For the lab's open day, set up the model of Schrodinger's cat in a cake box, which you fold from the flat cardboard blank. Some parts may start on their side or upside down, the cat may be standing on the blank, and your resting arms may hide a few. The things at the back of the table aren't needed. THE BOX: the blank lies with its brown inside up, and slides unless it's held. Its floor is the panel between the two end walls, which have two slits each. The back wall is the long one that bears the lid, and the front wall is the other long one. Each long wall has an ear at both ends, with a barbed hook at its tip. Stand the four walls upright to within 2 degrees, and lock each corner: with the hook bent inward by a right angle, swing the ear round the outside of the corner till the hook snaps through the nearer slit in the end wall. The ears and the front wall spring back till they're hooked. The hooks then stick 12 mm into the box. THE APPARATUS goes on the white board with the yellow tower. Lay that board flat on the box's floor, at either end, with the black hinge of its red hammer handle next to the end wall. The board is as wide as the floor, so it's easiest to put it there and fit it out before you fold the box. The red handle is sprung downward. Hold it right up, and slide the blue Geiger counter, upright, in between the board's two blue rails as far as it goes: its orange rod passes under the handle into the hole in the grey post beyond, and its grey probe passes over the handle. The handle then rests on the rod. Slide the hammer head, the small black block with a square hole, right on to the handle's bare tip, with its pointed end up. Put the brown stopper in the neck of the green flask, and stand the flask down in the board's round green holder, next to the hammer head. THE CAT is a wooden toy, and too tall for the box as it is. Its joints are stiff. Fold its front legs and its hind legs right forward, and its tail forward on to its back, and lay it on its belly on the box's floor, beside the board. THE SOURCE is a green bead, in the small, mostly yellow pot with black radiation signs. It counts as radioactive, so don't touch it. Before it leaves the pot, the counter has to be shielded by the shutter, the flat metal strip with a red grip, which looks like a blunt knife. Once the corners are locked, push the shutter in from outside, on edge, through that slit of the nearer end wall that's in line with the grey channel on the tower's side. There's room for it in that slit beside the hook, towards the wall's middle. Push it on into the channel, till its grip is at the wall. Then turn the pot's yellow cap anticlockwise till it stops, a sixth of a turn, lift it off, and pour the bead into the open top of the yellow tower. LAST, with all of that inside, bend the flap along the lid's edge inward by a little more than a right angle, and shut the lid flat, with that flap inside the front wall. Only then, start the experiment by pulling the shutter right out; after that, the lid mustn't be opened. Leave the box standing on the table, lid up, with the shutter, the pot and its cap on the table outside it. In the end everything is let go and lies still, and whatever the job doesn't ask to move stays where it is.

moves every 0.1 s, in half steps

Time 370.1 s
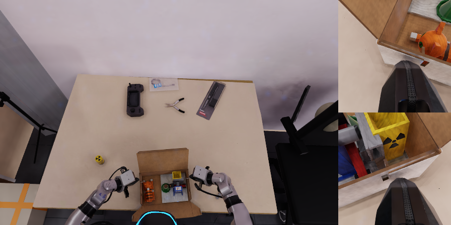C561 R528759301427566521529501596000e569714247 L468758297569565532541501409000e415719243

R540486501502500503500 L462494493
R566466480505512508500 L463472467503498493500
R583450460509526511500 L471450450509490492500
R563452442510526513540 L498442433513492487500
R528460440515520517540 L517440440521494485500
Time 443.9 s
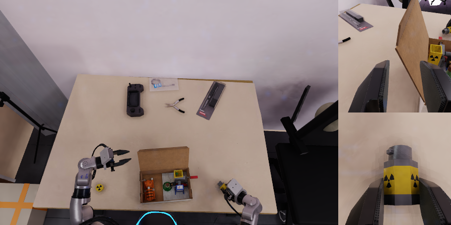C561 R570767290453572551573499568030e569730227 L462719316593520531531503405030e421719257

R494498494 L515486509504506500500
R494498494 L515486509504506500500
R495498496 L515486509504506500500
R494498499 L513486509504506500500
L513488509504506500500
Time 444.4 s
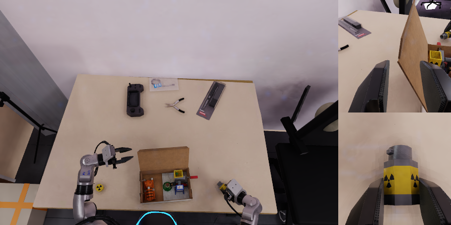C561 R569767290452571551573500569030e569729227 L464717317595517528528504404030e423719260

L509490506
L507494503
L504494500
L504494500
L504494500
L504494500
L503494501
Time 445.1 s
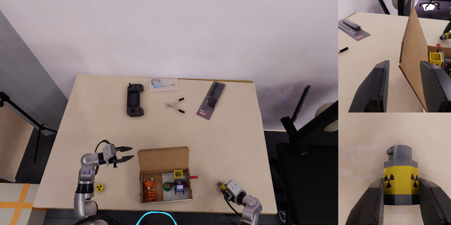C561 R569767290451571551572500569030e569729227 L465716318595516527526505404030e423719261

L503496501
hold
hold
hold
R500508500
R502514499
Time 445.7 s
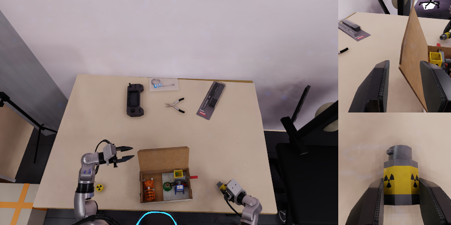C561 R569767290451571551572500569030e569729227 L465716318595517527526505404030e424719261

R502518499
R500514500
R500514500
R501514502
R501514502
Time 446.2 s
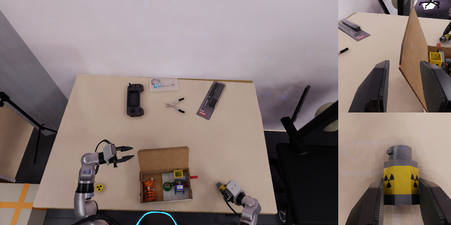C561 R569770290450570551572501569030e569730227 L465716318595517527526505404030e424719261

R501508502
R502508499
R501508497499502498514
R501506497499502498514
R501506497497502499511
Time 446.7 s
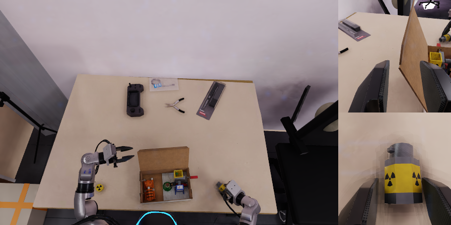C561 R569770290451570551573501569042e568731227 L465716318595517527526505404030e424719261

hold
hold
hold
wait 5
R514478484 L517502504
R529458470 L530504507
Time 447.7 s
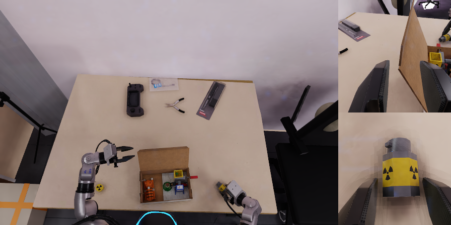C561 R571770288453572551574501568043e569730226 L467716318595517526526506404030e424719261

R523460476 L528506506
R507462496502490496500 L530508507
R495466503500482488500 L537508510
R489468509493474478500 L547508511
R480476513490468473500e515458524 L547508511501500502500
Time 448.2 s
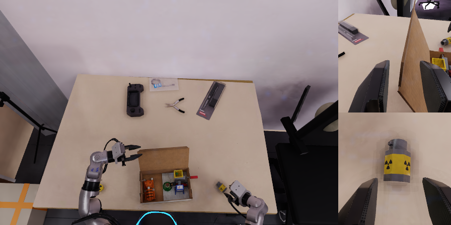C561 R572762287454576545566496575043e571724226 L474717320595517526526506404030e426720263

R478482514486468471492e512456530 L531504493515506505482
R477488512485468472492 L517498475530512507482
R475488516486470473494 L507492462540518508489
R480490513485468472500 L507490458542520507500
R483490511485470469500 L506490456542522507500
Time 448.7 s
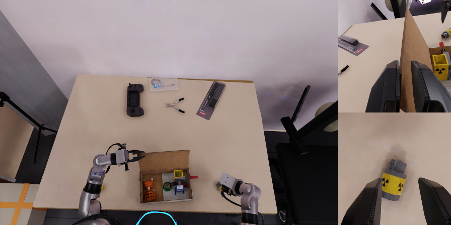C561 R567757292462588528544490589035e573717235 L478716315596517521516528405013e426722262

R485490510485470469500e498466539 L506490456543522509500
R485490510485470469500e496466538 L503492470529514505487
R485492507483470468500 L500494486515506502487
R483496506481470469500 L500500486519502500500
R488492507483470468500 L501504478532502502500
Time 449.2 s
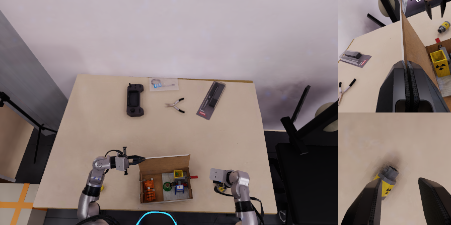C561 R562752296478597513518491598035e571711244 L478715310597516517508548412002e424724259

R487490510484470467500 L502504473542502502500
R490488511484470467500e484472543 L502504473544502503500
R490488514484470467500 L501504471545500505498
R492494510483472468500 L503506470545502505498
R497504499486484481500 L503506470545502505498
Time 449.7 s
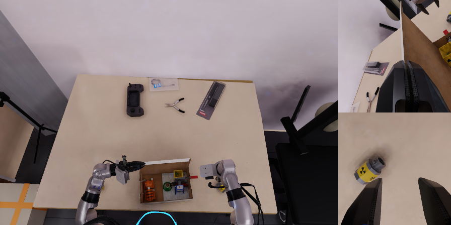C561 R559748301500600503493497600035e567705253 L479715304597512522506573432002e423728254

R501510494489494490500 L501506471545502505498
R501508494 L501508471545502505498
Re498480501 L502508473547502504498
R497496502e498476501 L503510475548502505498
L503512475546502506498
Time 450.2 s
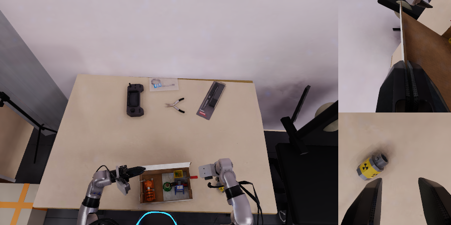C561 R559749300503600500491501600035e566702254 L479717299597507525504592461002e423732250

R501506497 L503512475545502505498
L503512475545502505498
R500496504 L502514473546502506498
R499496503 L500514474546502506498
Re497480499 L501514476546502506498
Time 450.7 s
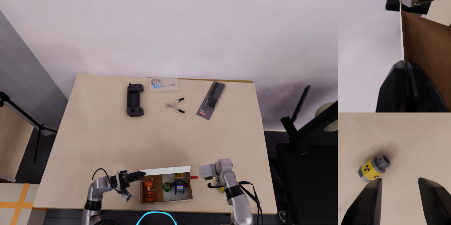C561 R559749300503600500492501600035e566702254 L480718295597501526501600494002e427738248

Re497478499 L501516476546502506498e532534494
R502502496 L501518478545502505498
R501508494 L501518478545502505498
L499518479545502505498
R499496503 L501518478546502506498
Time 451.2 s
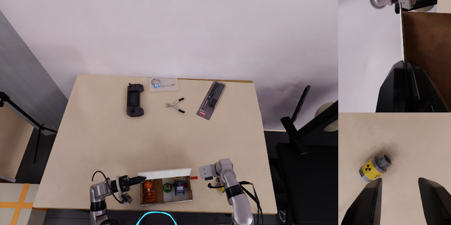C561 R559749299503600499492502600035e566700254 L480721291597495525498596528002e433744248

R499496503 L502520480544502506498
L503520479544502506498
Re497484499 L503520479544502506498
Re497482499 L502522480544502506498
R502504496 L503526479544502506498
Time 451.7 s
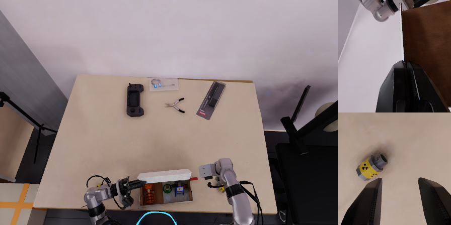C561 R559748300503600500491500600035e565697255 L480723288597490522495580559002e435746246

R501508494 L504530476541502505498
L503532475541500505498
R499496503 L505536474542502507498
R499496503 L507536474542502507514
L509536473543502504507
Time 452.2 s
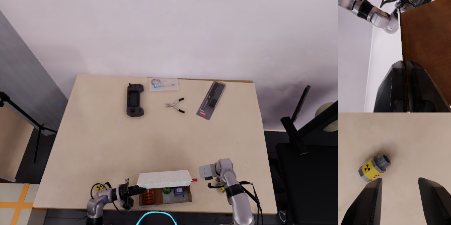C561 R559749299503600499492501600035e565697255 L480729282598488517492557582008e429744235

L489524479528500499500
L471510483513502494500
Re496486500 L463506490501500494500e473468479
Re496484500 L472508494e474468485
R502504496 L477504493
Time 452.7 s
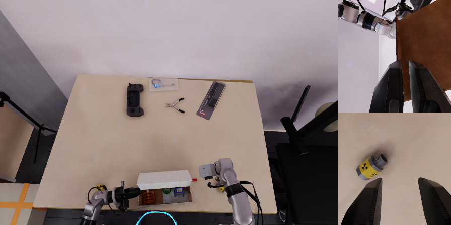C561 R559748300503600500492500600035e565695255 L475732280598488516492548587009e421736229

R503508493 L480502494497498492500
R500500500 L477504493497498495500
R498498504 L478504495e481470493
R498498504 L478504495e478464495
L480504494495500496500
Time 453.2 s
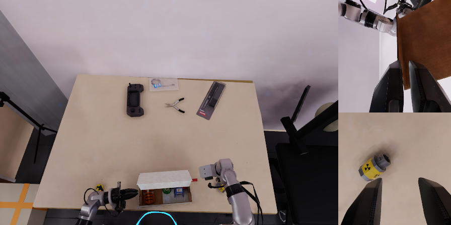C561 R559749299503600499492501600035e565695255 L471733279598488515492548588009e418731229

L482504494496498493500
L485504495497498495500
L491504496e491482496
Re497490499 L494502499e492482498
Re497490499 L496504498495498496500
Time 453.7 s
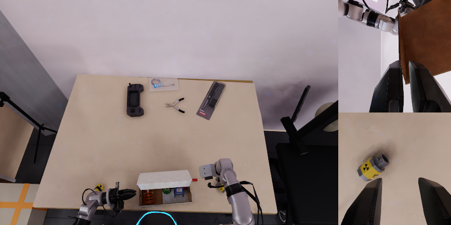C561 R559748300503600500492500600035e564695255 L469733279598487515493547588009e416728229

R501502497 L497504499494496494500
R502504496 L494504499493496497500
L497502499
hold
hold
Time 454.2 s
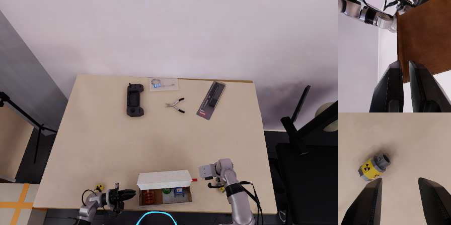C561 R559749299503600499492501600035e564694255 L469733279597485517493550586009e416728228

hold
hold
L499496510489502512491
L498492520476502522491
L500486526468504527500
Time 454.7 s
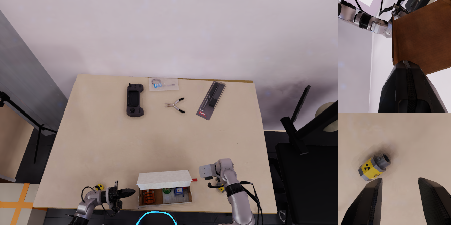C561 R559749300503600499492501600035e564694255 L468733281599496517488556582000e414723231

L501484528465502527500
L500486531465502527500
L497488530463500528500
L496494528460500530500
L495496526457500529500
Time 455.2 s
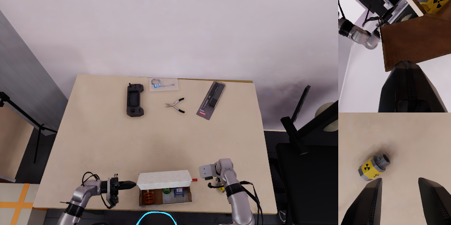C561 R559749300503600499492501600035e564694255 L469728287597522511477569568000e414712241

L495498526457498529500
L492504524455498530500
L514508519460498527500
Re496488500 L535512518465498524500
Re496488500 L560512510477498512500
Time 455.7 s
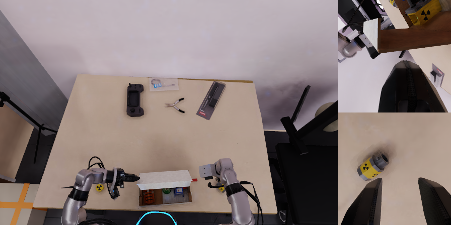C561 R559748300503600500492500600035e564693255 L474727293591542504462577552000e418709255

R502504496 L571506505487498506500
R501508494 L580502504493498500500e519500531
L561494504
L542508488
L529518475
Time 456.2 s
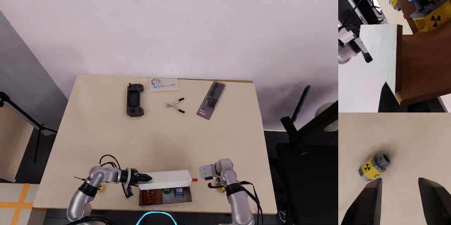C561 R559749299503600499492501600035e564693255 L486729292590544503460579547000e421710259

L523524462
L515528453
L509534454
L507536458504504500500
R478498495 L507542465507504500500
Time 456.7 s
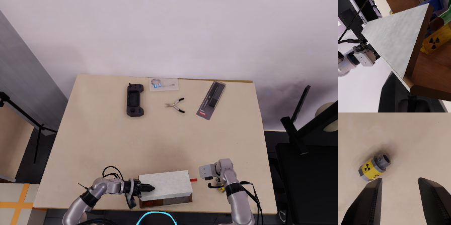C561 R559749299503600499492501600035e564692255 L488737283591542503461580546000e417713253

R454500491 L504548469506502501500
R438500484 L502546477
R436502484 L501544483
R438500484 L500538488
R447500486 L501534490
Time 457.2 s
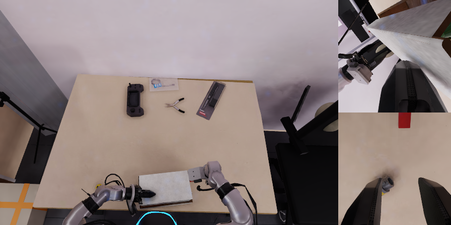C561 R546749296503600499491501600035e562691256 L489745279591541504462579547000e416717249

R458500489 L500530493
R474498495 L499524494
R479498497 L499520494
R482498497 L498522497
R479498497 L498522497
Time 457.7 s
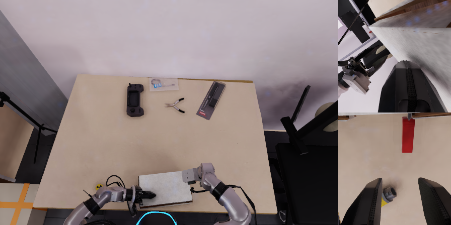C561 R540749295503600499492501600035e560690258 L489748278591541504463579548000e417719249

R480498498 L498522497
R482498497 L496520498
R482498497 L496522498
R482498497 L496522498
R487498499 L496518498
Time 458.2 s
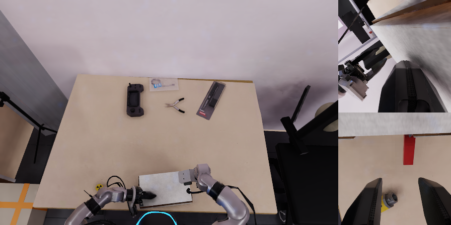C561 R537749294503600499492501600035e559690260 L490750278591541503463579548000e417720249

R494498501 L496516498
L496514498
L496514498
L496512498
L496512498
L496510498
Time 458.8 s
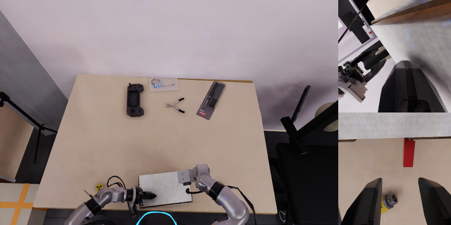C561 R536749294503600499492501600035e559690260 L490750278591541503463579548000e417721249

L497508499
L497506499
hold
hold
hold
R496516505
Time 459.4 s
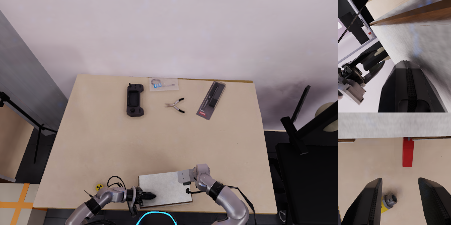C561 R536749294503600500492501600035e559690260 L489751278591541503462579548000e417721249

R491534513500496500500
R491544513
R492544514502496499500
R496542509
R500540504
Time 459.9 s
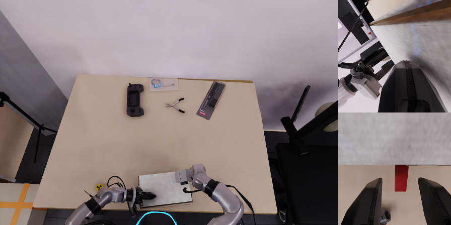C561 R534758296503600499489501599035e557694264 L489751278591541503462579548000e417721249

R504526500
R504512500
R503504498500498500466
R503504498498498501466
R503504498500500500480
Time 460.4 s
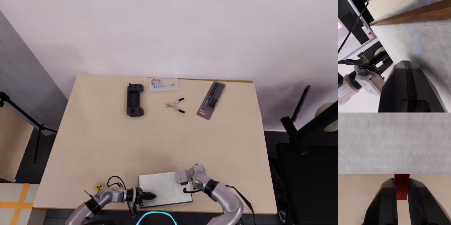C561 R534760297502600500489500599012e557695264 L489751278591541503462579548000e417721249

R503502498499500498489
R503502498499500498489
R503502498499500498489
R519502500
R534502502
R550502504
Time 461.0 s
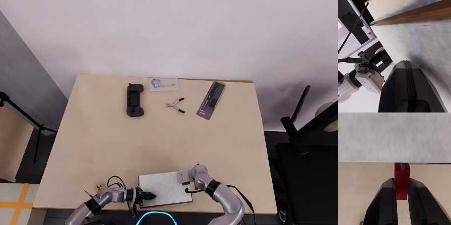C561 R537760297502600500489500599012e558695263 L489751278591541503462579548000e417721249

R553502505
R546500506
R543498509
R543496509
R543496509
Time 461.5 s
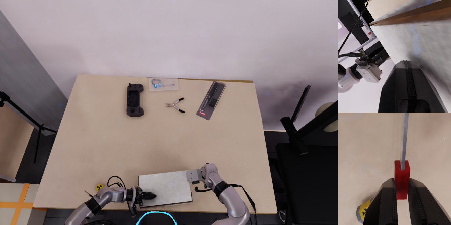C561 R547760298503600500489501599012e561696260 L489751278591541503462579548000e417721249

R545498507
R544500510
R533518519
R523530526
R512526523
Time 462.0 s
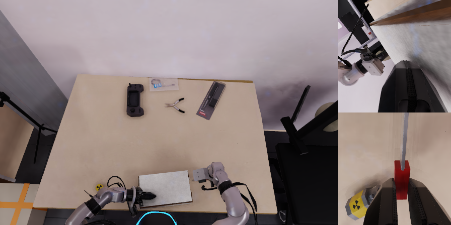C561 R554764300503600498489502599012e562699260 L489751278591541503462579548000e417721249

R508520524
R506518520
R504520518
R503514517
R502512515
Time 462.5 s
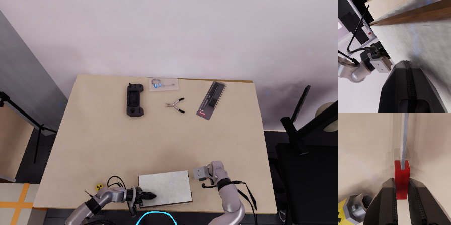C561 R556770303503600498489502599012e560703263 L489751278591541503462579548000e417721249

R501506513
R499506510
R498508508
R497510507
R498506508
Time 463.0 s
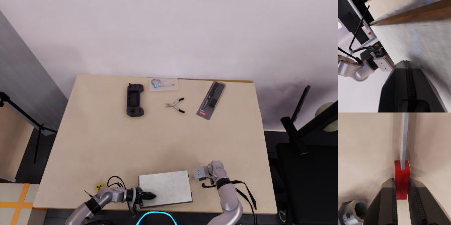C561 R556772304503600499489502599012e559704264 L489751278591541503462579548000e417721249

R499502506
R498502504
R498502501
R497502502
hold
R498502501
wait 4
R497502499501500502514 L494472494
R497502499501500502514 L491442489501496502500
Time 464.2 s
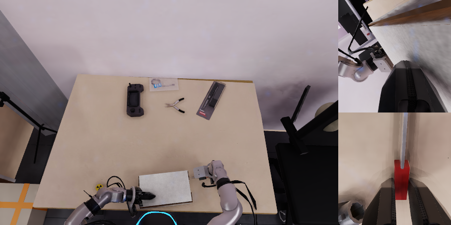C561 R556772305503600500489500599018e559705264 L488751277589545503459578547000e416718248

R497502499499500503511 L493420485502494499500
L479420489503496489500
L455438493501498487500
L435448498503500489500
L457456506508500490500
